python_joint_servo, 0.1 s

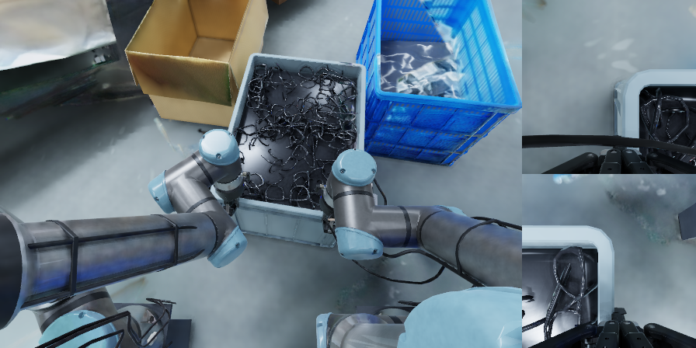R joints 89 -89 149 -150 -90 -81, 303 -176 353, 0 1 -100, -98 17 0, 0. L joints 39 -79 136 -147 -90 49, 348 84 352, -1 0 -100, 99 -17 -1, 0. Camera 52 -19 1126, 45 3 -89, 1 -100 -3
right.servo_j([1.561, -1.559, 2.605, -2.617, -1.570, -1.408])
right.gripper.move(0.000)
left.servo_j([0.684, -1.373, 2.375, -2.564, -1.575, 0.851])
left.gripper.move(0.000)

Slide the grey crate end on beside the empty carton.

right.servo_j([1.554, -1.543, 2.585, -2.617, -1.572, -1.414])
left.servo_j([0.695, -1.358, 2.355, -2.564, -1.573, 0.862])
